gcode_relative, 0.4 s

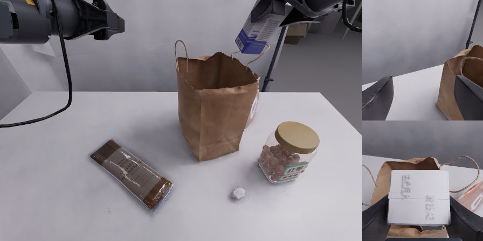R 374 -149 401, 75 35 -57, 28 -94 -21, 50. L 373 157 394, 87 -34 -35, -36 -93 1, 61. Camera 10 0 479, 74 3 -67, 3 -100 -2

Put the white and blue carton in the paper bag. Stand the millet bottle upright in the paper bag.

T1 G91 G1 X15.2 Y54.3 Z-2.2 A-0.4 B0.1 C5.7 S8.1
T2 G91 G1 X0.0 Y0.0 Z0.0 A0.0 B0.0 C0.0 S62.2
